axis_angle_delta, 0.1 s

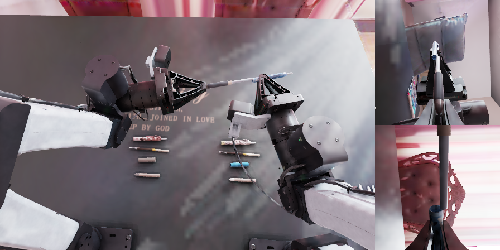R 347 -144 170, 97 25 -2, 2 -1 100, 9. L 322 -6 176, 22 -97 -1, -12 -4 99, 9. Camera 59 -11 557, 41 6 -91, 7 -100 -3

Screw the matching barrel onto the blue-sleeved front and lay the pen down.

right position: 0.1 -0.1 0.3; rotation: 0.34 -0.82 -0.46 0.6; gripper: 0.0
left position: 0.0 0.0 0.0; gripper: 0.0
